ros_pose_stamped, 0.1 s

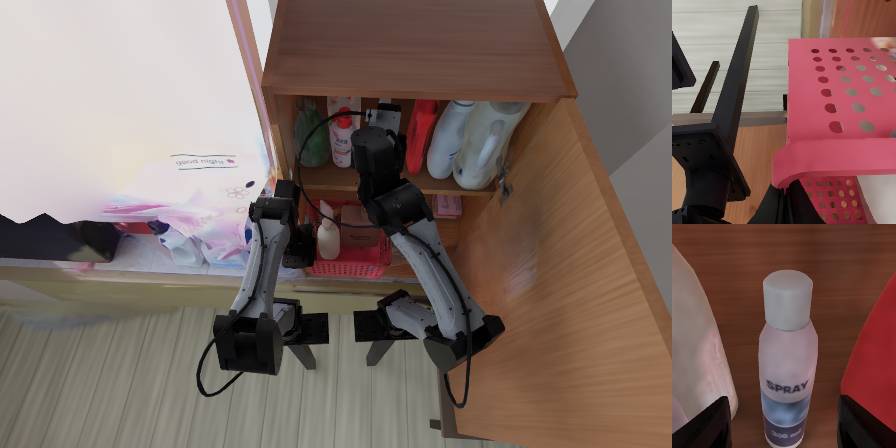R 309 -96 399, 94 -18 -28, -18 -98 1, 53. L 139 67 145, -3 -31 -95, 99 -10 1, 3. Camera -196 11 972, 46 -1 -89, -5 -100 -1
right_pose: {position: {x: 0.3087, y: -0.0960, z: 0.3987}, orientation: {x: 0.798, y: -0.069, z: 0.595, w: 0.060}}
right_gripper: {position: 0.0531}
left_pose: {position: {x: 0.1394, y: 0.0668, z: 0.1447}, orientation: {x: 0.734, y: 0.661, z: -0.114, w: 0.107}}
left_gripper: {position: 0.0035}

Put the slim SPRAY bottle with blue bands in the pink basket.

right_pose: {position: {x: 0.3113, y: -0.0949, z: 0.3985}, orientation: {x: 0.799, y: -0.067, z: 0.595, w: 0.059}}
right_gripper: {position: 0.0535}
left_pose: {position: {x: 0.1395, y: 0.0668, z: 0.1449}, orientation: {x: 0.734, y: 0.661, z: -0.113, w: 0.108}}
left_gripper: {position: 0.0000}
